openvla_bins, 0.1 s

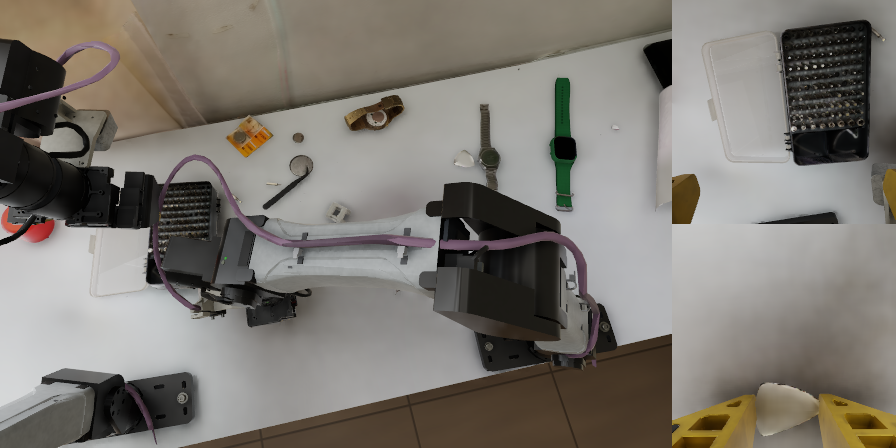R -92 107 676, -1 31 95, -17 -94 30, 31. L -280 -20 538, 0 15 99, 100 2 0, 94. Camera 689, 0 -31 -95

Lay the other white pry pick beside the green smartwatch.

127 125 119 128 126 129 72 128 128 128 128 128 128 255
